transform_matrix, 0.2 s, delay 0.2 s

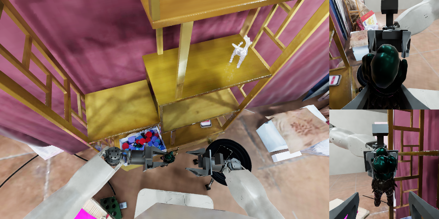R 296 -18 394, -2 95 31, 100 3 -2, 63. L 292 77 405, 10 -96 -26, -99 -10 -1, 35. Base. Head 6 62. Camera 155 65 1099, 47 5 -88, 10 -99 0
right matrix: 0.034 0.999 -0.023 0.296 -0.310 0.032 0.950 -0.018 0.950 -0.025 0.310 0.394; gripper: 0.063
left matrix: 0.014 -0.994 0.104 0.292 -0.263 -0.104 -0.959 0.077 0.965 -0.014 -0.263 0.405; gripper: 0.035
base: 0.000 0.000 0.000
head: 0.103 1.081

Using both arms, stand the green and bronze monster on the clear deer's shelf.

right matrix: 0.029 0.999 -0.017 0.298 -0.299 0.025 0.954 0.023 0.954 -0.023 0.299 0.426; gripper: 0.064
left matrix: 0.015 -0.994 0.104 0.292 -0.263 -0.104 -0.959 0.077 0.965 -0.013 -0.264 0.405; gripper: 0.030
head: 0.103 1.082
